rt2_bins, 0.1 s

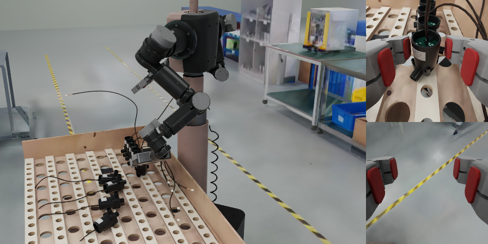R 536 -406 193, 76 1 -65, 2 -100 1, 106. L 129 303 70, 59 -64 -49, -74 -67 -2, 67. Base. Camera -730 1816 896, 37 -86 -34, -92 -40 0

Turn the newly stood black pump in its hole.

0 128 128 128 128 128 128 0 128 128 129 125 124 141 93 128 128 128
